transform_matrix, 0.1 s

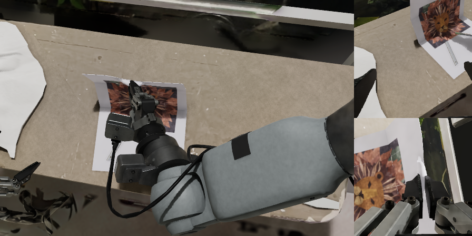R 588 -44 141, 88 6 -47, 45 -43 78, 9. L 536 196 161, 44 -63 -64, -82 -57 0, 99. Camera 289 -97 872, 27 -1 -96, -32 -94 -8
right matrix: 0.160 0.447 0.880 0.588 0.899 -0.434 0.056 -0.044 0.407 0.782 -0.471 0.141; gripper: 0.009
left matrix: 0.369 -0.820 0.437 0.536 -0.527 -0.572 -0.628 0.196 0.765 0.001 -0.644 0.161; gripper: 0.099

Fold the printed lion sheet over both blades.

right matrix: 0.142 0.453 0.880 0.553 0.903 -0.423 0.072 -0.028 0.405 0.785 -0.470 0.138; gripper: 0.000
left matrix: 0.369 -0.820 0.438 0.536 -0.527 -0.573 -0.628 0.195 0.766 0.001 -0.643 0.160; gripper: 0.100
